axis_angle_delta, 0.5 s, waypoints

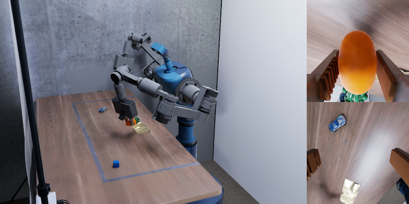R 382 -268 211, 28 10 -95, -88 -36 -30, 68. L 451 200 84, -26 -14 -96, 51 -86 -2, 31. Base. Camera 854 1717 778, -32 -88 -34, -94 34 0

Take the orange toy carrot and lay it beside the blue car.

right position: 2.1 12.4 -3.2; rotation: 0.34 0.44 -0.83 21.8
left position: -1.0 -12.2 0.4; rotation: -0.08 0.02 1.00 31.0; gripper: 0.0
base: 0.0 0.0 0.0
